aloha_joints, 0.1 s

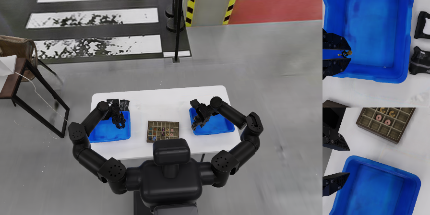R joints -74 -56 81 -93 -143 71 -64, 392 -254 151, 0 -1 -100, 34 -94 1, 50. L joints -77 52 -90 -75 147 56 61, 454 304 110, 0 1 -100, 11 -99 -1, 17. Camera -160 44 1437, 50 -3 -87, -7 -100 0
[-1.350, 0.902, -1.565, -1.306, 2.570, 0.982, 1.058, 0.17, -1.283, -0.977, 1.414, -1.625, -2.493, 1.236, -1.111, 0.48]

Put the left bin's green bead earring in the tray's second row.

[-1.348, 0.902, -1.561, -1.331, 2.589, 0.963, 1.083, 0.09, -1.285, -0.976, 1.413, -1.625, -2.495, 1.238, -1.113, 0.49]
